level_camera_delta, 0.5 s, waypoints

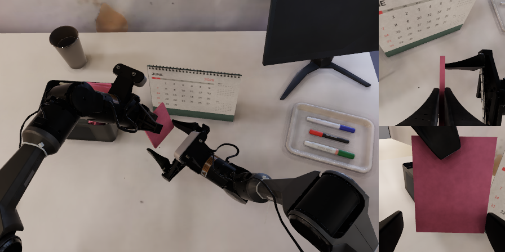R -77 712 321, -79 16 59, 60 0 80, 90. L -103 636 338, 48 83 28, 78 -25 -57, 5. Camera 849, -2 90 44, 100 2 0

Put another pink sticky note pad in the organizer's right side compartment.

R570490470491508490501 L420480540512467504495
